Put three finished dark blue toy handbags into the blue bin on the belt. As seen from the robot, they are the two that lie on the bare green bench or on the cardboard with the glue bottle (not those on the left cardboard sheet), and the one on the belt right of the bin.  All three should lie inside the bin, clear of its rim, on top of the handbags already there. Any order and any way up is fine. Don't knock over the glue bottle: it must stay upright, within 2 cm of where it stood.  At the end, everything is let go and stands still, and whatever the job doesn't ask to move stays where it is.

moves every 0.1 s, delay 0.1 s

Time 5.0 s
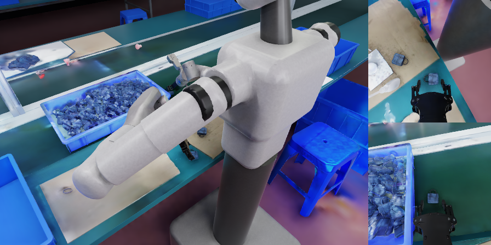C541 R477688529460574554584506554062e571633451 L507683409542590510524500403070e452612329

R496507510500500499492 L504508500500501500492
R495505506500500500492 L503508502500500500492
R496504503500500500467 L503506501500500500460
R497501500500500500471e501497506 L502503500500500500462
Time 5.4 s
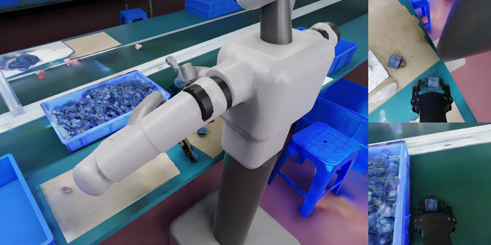C541 R476691532461574554584505554046e569630456 L508686410542590511523501403054e451612331

R498500498500499500481e502499505 L501502498499500500473
R501500501500499500487 L501502498499500500475
R501501501500500500487 L501502498499500500475
R500500500500500500487 L501502498500500500475
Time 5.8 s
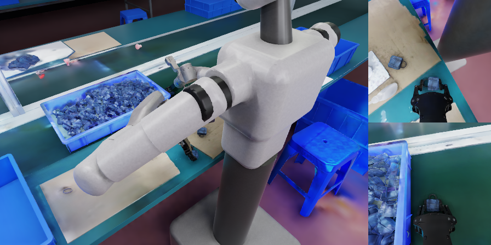C541 R476691532460574554584505555040e569630457 L508686410542590511523501403052e451612331

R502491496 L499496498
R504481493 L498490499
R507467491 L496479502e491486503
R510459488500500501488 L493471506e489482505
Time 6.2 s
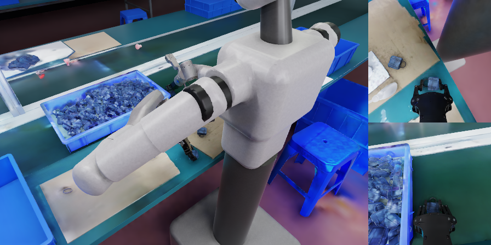C541 R477686530461575554584505555034e571631456 L508683409543590510523500403052e451611331

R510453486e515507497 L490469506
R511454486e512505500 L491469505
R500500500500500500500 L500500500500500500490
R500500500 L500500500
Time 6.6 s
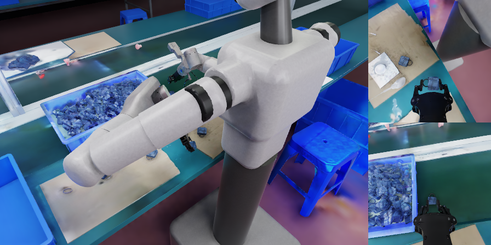C541 R480670525459574554584506554027e576634454 L505673411542590510523500403052e448606332

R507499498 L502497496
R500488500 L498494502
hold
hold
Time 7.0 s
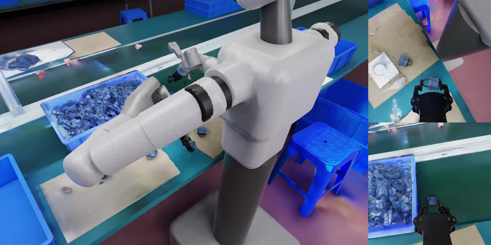C541 R481670525460575553584506554027e576634454 L505673411543590509523499403052e448606332

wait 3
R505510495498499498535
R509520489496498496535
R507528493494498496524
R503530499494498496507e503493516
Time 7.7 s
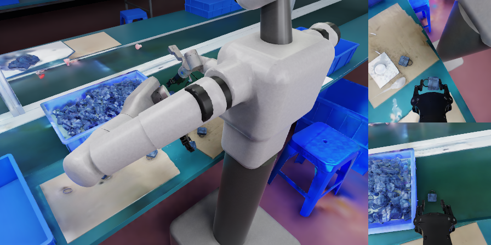C541 R482675522461578549583506556057e576634454 L505673411543590509523499403052e448606332

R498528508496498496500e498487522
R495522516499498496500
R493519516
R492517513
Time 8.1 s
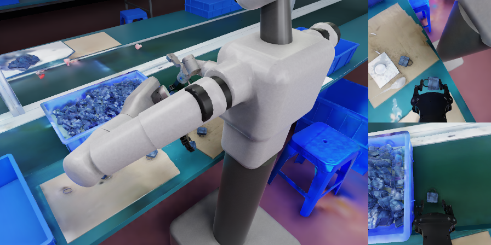C541 R481687525464583543582506557061e575630460 L505673411543590509523499403052e448606332

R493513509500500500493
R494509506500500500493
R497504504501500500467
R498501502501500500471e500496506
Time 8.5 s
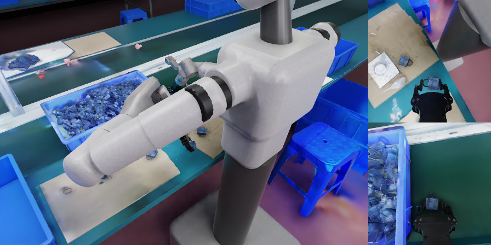C541 R479691528464583543582506557051e572627462 L505673411543590509523499403052e448606332

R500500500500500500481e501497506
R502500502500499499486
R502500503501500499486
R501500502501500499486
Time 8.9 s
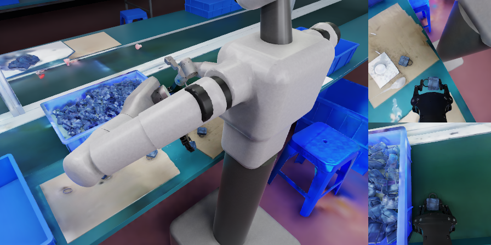C541 R478691528464583543582506557041e572627463 L505673411543590509523499403052e448606332

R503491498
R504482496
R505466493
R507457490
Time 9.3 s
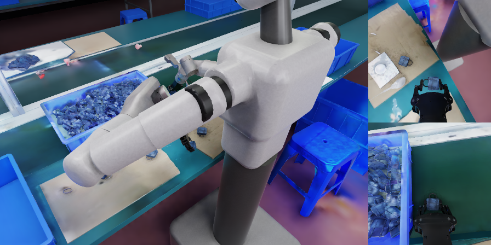C541 R480685526465583544582504557041e574628463 L505673411543590509523499403052e448606332

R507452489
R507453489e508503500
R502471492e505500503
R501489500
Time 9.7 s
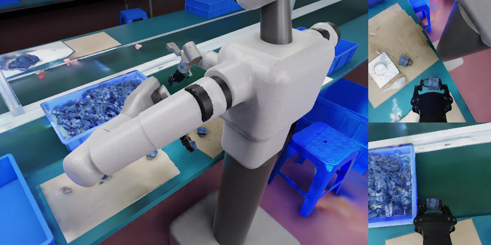C541 R483669522465583543582505557041e576630461 L505673411543590509523499403052e448606332

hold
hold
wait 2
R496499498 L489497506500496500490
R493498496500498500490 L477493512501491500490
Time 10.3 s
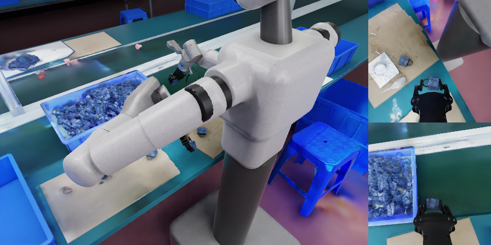C541 R483668522465583544582505557041e576629462 L504673411543590510524499403052e448605331

R490498494500497500490 L468492516502488501490
R488497494500497501490e500492512 L467492516501488501490
R488497494499497501490e500490514 L467492516501488501490e495486497
R492496499501498499490 L466492517502488501490e495486498
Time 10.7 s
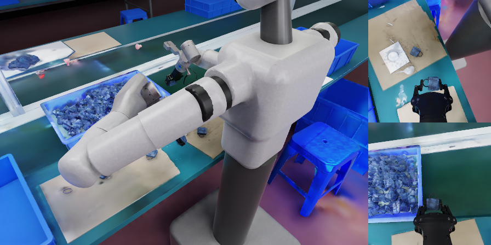C541 R479668519462583541580507560041e576628464 L494669417541589517538501407052e447602330

R491496498501498500490 L465495516501488502490
R488497494500497500490 L466496516501488501490
R488497494500497500490e497491510 L467495517502488500490
R488497494500497500490e498490511 L466496517501488501490
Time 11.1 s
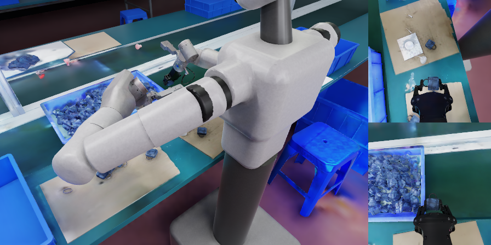C541 R475667517461583540577506563041e574626466 L481667423537589525553502415052e446599329

R491496499502497500490 L466498516501488501490
R490497497 L467498517502488500490
R489498495500498500490 L466500517501488500490
R487498493500497500490e494491507 L467501517501488500490
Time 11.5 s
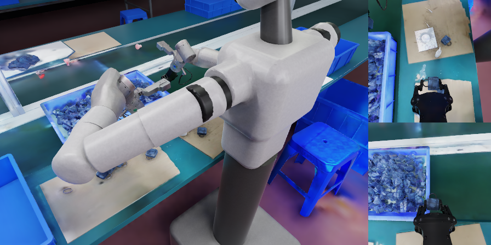C541 R472667515460583539575505566041e573623469 L467666429532589532566504425052e446599330

R487498494500497500490e495490509 L468500518502488501490
R490497497501497500490 L467500517501488501490
R490497497500497500490 L468500517501488500490
R489499495 L467499517502488500490
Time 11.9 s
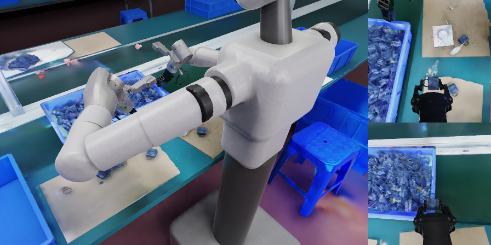C541 R467666513458583537572506569041e571620470 L453666436524589539579505439052e445601333

R488499494500497501490 L467500517502488500490
R487499493500497501490e495491505 L467500517501488500490
R488500495500497500490e494490506 L468500517501488500490
R489499497 L468499518502488501490
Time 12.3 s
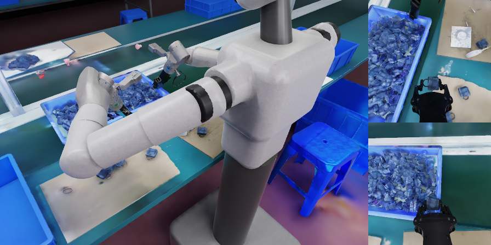C541 R463667510456583535569507572041e568618471 L441666442518588544587506451052e445602336

R490500497501498500490 L468500517502488501490
R488501493500497500490 L468500517501488500490
R489502494500497500490 L468500517501488500490
R488503494500497501490e494491504 L467499518502488500490
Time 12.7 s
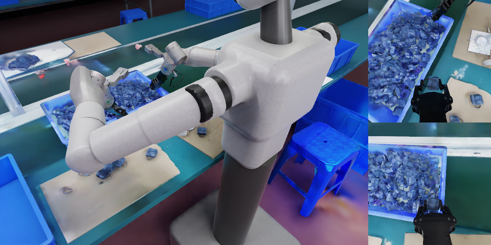C541 R459668508455583533567506574041e566616471 L426666449509587548595508469052e445605343

R489504494500497501490e494491504 L467500517501489500490
R491503498501497500490 L468501516501488500490
R491504498 L468503517501488501490
R489504495501497500490 L469506517501488500490
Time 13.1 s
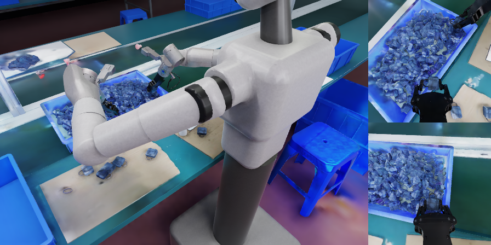C541 R455670506454583532564506577041e563613472 L413667455500586550599508485052e445607351

R490505494500497500490 L469510516501488500490
R491505495 L470513515501488500490
R492504496 L475517513501493500490
R492503496e494493501 L479519512
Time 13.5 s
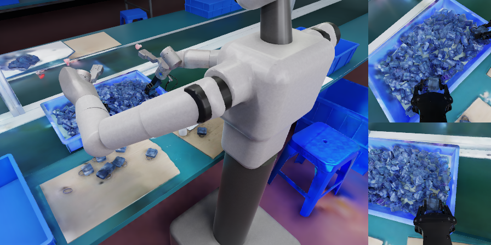C541 R452672504453583530562506578041e561612471 L401671461493585552600508500052e447608360

R495505498501499500531e496494502 L487516506500500500519
R498505502501499500531 L497512502499500500519
R499504501500500500524 L500507500499500501516
R499501500500500500507 L501504499499500501505
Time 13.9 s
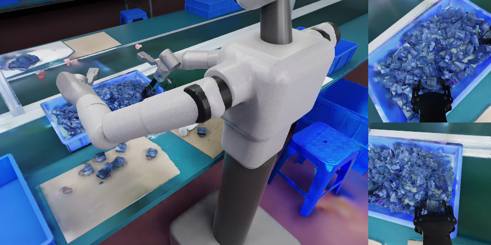C541 R451675504453583530562506578069e559611471 L398675463493585552600508500069e447609365

R499499499 L501503499
L500502499
R500488499 L500492497
R503478498 L500481495
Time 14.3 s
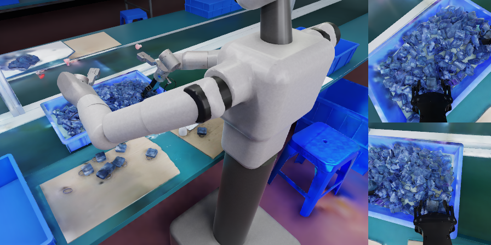C541 R451674503454583530561506579070e560611471 L398675463493586551600508500069e447608364

R504464497 L501465494
R506455497 L501455493
R503470498 L500469497
R499488501 L499488500
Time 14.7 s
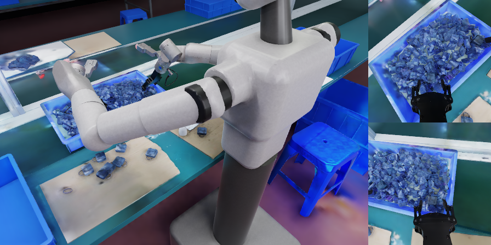C541 R453661502453583530561506579070e562611473 L399663460492586551600509500069e445605360

hold
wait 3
R509500494501493500500
R518501487501485500500
R524503485501482500500
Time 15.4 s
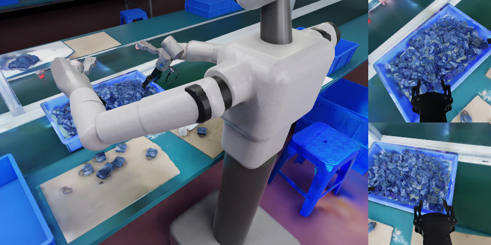C541 R455659499449582525553506585070e567611476 L399661460492586551600509500069e445604360

R526504486501482500500
R526504486501481500500e535488523
R526504486501481500500e533482523
R526501490503482500500
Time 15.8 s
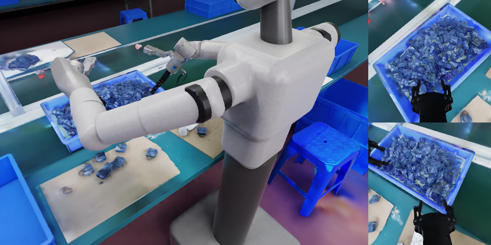C541 R465661491444582510527507596070e580608484 L399661460492586551600509500069e445604360

R526500488502482500500
R526501486502481500500
R525501487502482500500
R525501487502482500500e520475513
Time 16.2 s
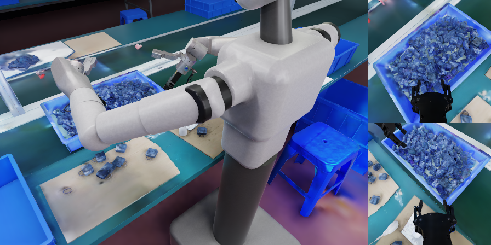C541 R475662484443582496500505600070e591601490 L399661460492586551600509500069e445604360

R524501486501481500500e518475511
R525501488502481500500
R524501487502482500500
R525501486501482500500
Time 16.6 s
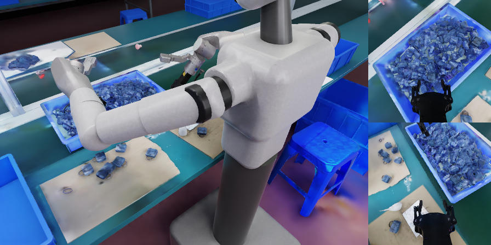C541 R483663478445582483476504597070e597594493 L399661460492586551600509500069e445604360

R524501485501481500500
R524501486502481500500
R524501485502482500500
R524501485501482500500
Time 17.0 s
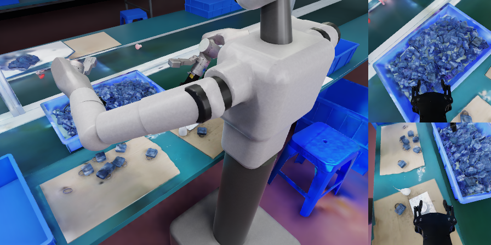C541 R494663471452582468448502585070e601588495 L399661460492586551600509500069e445604360

R523502485501481500500
R523502485501481500500
R524501484501481500500
R524502484501481500500e505500500
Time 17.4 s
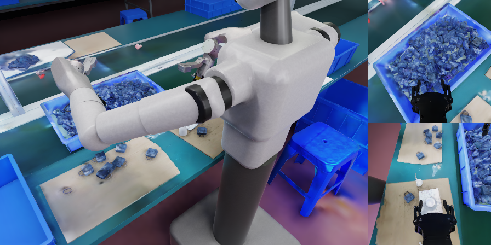C541 R503664465461582458428501570070e603585495 L399661460492586551600509500069e445604360

R523503484501482500500e504501499
R522504482500482500500
R523505482500481500500
R513503489500489500500
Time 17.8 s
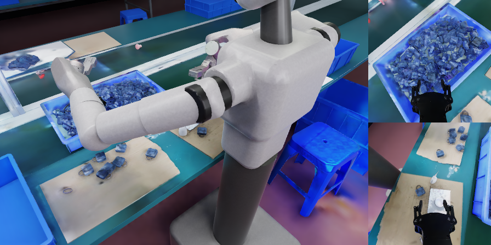C541 R513666458475582449411500545070e604584495 L399661460492586551600509500069e445604360

R511504490500491500500
R512505488501488500500
R513506487501488500500
R507503492500493500500
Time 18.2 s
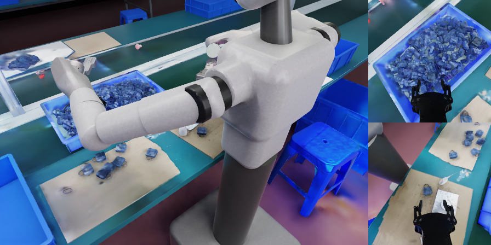C541 R518668454482583447405500532070e603584495 L399661460492586551600509500069e445604360

R504505494500494500500
R503506494500493500500
R503507494500493500500
R503507495500494500500
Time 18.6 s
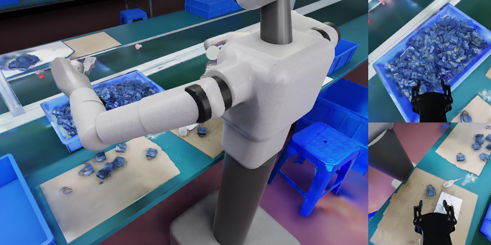C541 R519669452486583446403499524070e601585495 L399661460492586551600509500069e445604360

R503507495500495500500
R503507495500495499500
R503506495500495499500
R501504496500497500500
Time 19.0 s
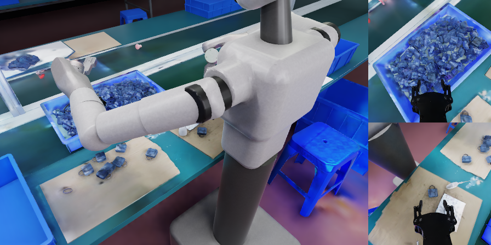C541 R520672451490583445402500518070e599585495 L399661460492586551600509500069e445604360

R501502498
hold
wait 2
R496512490500496500492
R492523482499492500492
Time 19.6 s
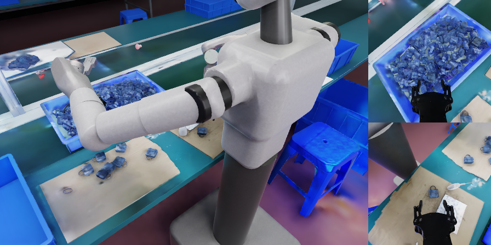C541 R520673450491583445401499515069e598586495 L399661460492586551600509500069e445604360

R494527477499493499494
R497526480
R500519485500500500492
R500513490499500500492
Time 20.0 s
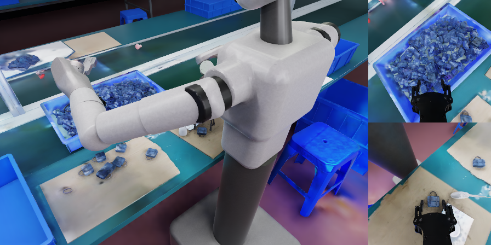C541 R518682443495583444400500509061e591591493 L399661460492586551600509500069e445604360

R500506495499500500467
R500502498500500500470
R500501500500500500481
R500500500500500500487
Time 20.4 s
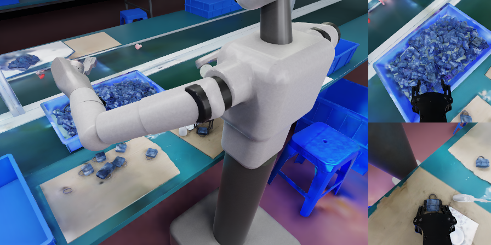C541 R518685441495583444400500509040e590593493 L399661460492586551600509500069e445604360

R500500499500500500487
R500500499500500500487
R498490502
R496479504
R491463507
R488453510
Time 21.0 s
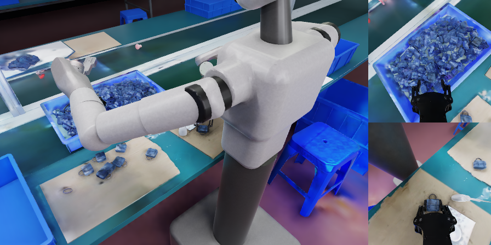C541 R518678442496582443400501509040e590590494 L399661460492586551600509500069e445604360

R491468508
R495488505
hold
hold
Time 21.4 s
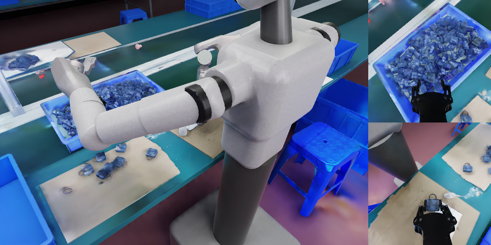C541 R515670444495583444400500509040e592586495 L399661460492586551600509500069e445604360

hold
R492497511500507501490
R484495522499514502490
R479494530499519503490
R478494531499520503490
R477494530499519503490
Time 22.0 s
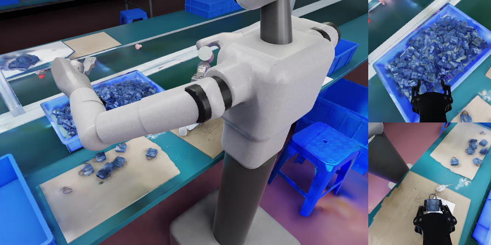C541 R508668453479581446405497531040e595586495 L399661460492586551600509500069e445604360

R475495528499519503490
R473496526499519503490
R472497524498519503490
R470497522498519503490
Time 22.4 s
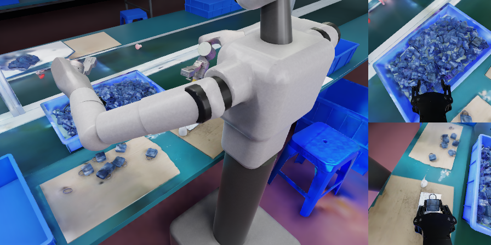C541 R497666464462579452418494556040e596588495 L399661460492586551600509500069e445604360

R468498519499518503490
R466499515499518503490
R466500513498518503490e491519494
R466500511498518503490e490521493
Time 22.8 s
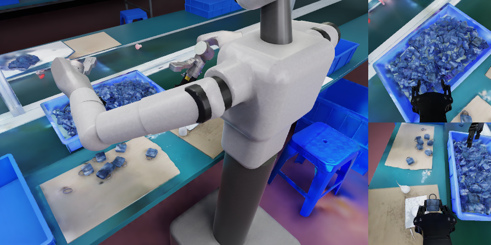C541 R483665472447577464436492576040e594592493 L399661460492586551600509500069e445604360

R465501510498519503490
R465501509498518503490
R465500509498518503490
R465500509498518503490
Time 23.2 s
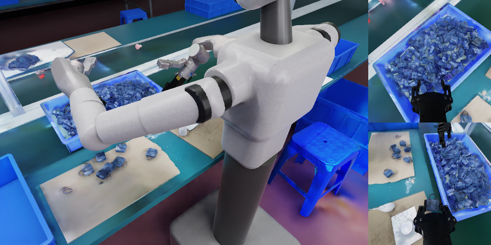C541 R471665477437574477456491590040e589598491 L399661460492586551600509500069e445604360

R465500509498518503490
R465501509498518503490
R465501509498518503490
R464503508498518503490e473524477
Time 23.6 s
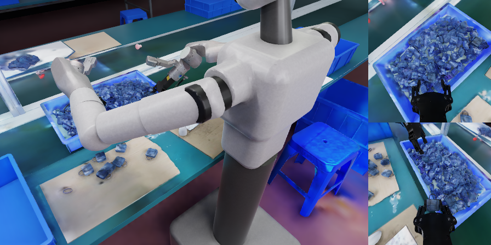C541 R456665484430571496486491599040e580606485 L399661460492586551600509500069e445604360

R464504507498518503490e470523474
R465508505497518503490
R466510506497518503490
R469513505498512502490
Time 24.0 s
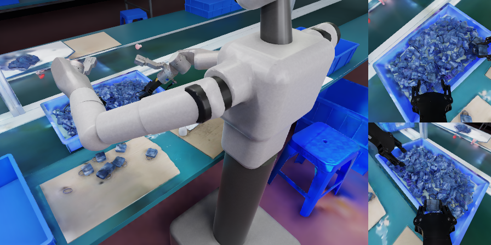C541 R444667488428568512510492599040e570612477 L399661460492586551600509500069e445604360

R472516503498506501490
R484513503499502500531
R493509500500501500531
R498504500500500500524
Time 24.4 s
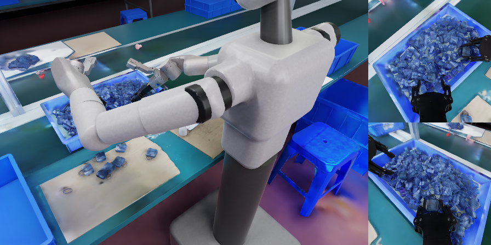C541 R435672490428568517518495598055e560613469 L399661460492586551600509500069e445604360

R500502499500500500507
hold
hold
R502490500
R505480499
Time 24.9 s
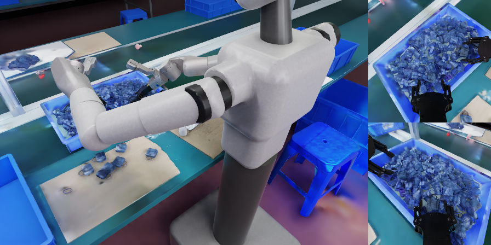C541 R435672489429568517518495598070e560613470 L399661460492586551600509500069e445604360

R508466499
R510458499
R506471500
R501488501
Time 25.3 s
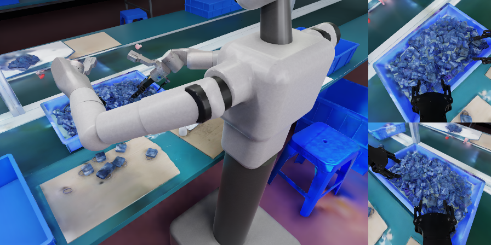C541 R438659488428568517518495598070e564613473 L399661460492586551600509500069e445604360

hold
hold
hold
hold
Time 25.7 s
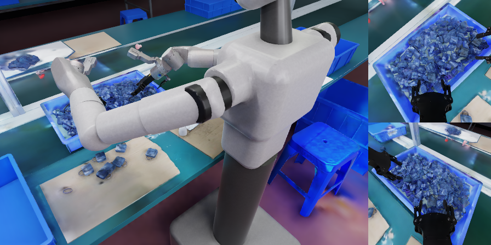C541 R438659489428568517518495598070e565612474 L399661460492586551600509500069e445604360

hold
hold
hold
hold
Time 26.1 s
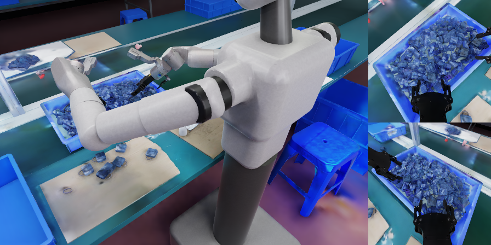C541 R438659489428568517518495598070e565612474 L399661460492586551600509500069e445604360

hold
hold
hold
hold
